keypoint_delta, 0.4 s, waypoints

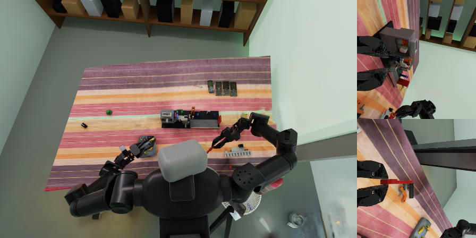R 218 1168 168, -64 60 -47, -70 -22 68, 10. L -186 1145 218, 79 9 61, 61 -24 -75, 21. Camera 1286, -1 96 30, 100 2 0

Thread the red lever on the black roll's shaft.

R501487499479502528496502514 L488484487495491507501496498
